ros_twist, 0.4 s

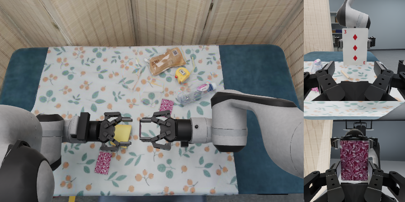R 414 38 193, 1 100 0, -100 1 0, 53. L 416 94 156, 0 -100 0, -100 0 0, 76. Camera 240 2 863, 38 2 -92, 1 -100 -1

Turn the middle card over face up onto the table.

right_twist: {linear: {x: 0.000, y: 0.000, z: 0.000}, angular: {x: 0.00, y: 0.00, z: 0.00}}
right_gripper: {position: 0.040}
left_twist: {linear: {x: -0.002, y: -0.055, z: 0.006}, angular: {x: -0.01, y: 0.00, z: 0.00}}
left_gripper: {position: 0.076}
